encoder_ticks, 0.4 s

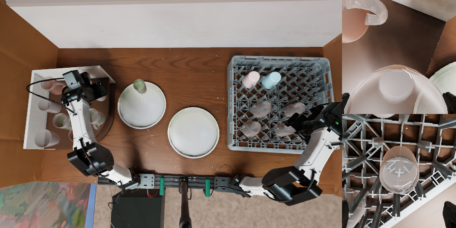R joints -40 102 89 -68 0 2, 271 -491 171, 12 -11 -99, -69 -72 -1, 81. L joints 24 111 98 -54 2 -2, 424 442 176, 38 15 -91, 43 -90 3, 78. Camera 146 7 1042, 20 7 -98, 3 -100 -6
1595,3205,3058,1276,2050,2073,81,2325,3313,3164,1438,2074,2027,78

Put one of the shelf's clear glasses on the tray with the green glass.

1595,3205,3058,1276,2050,2073,81,2326,3303,3169,1440,2074,2027,52
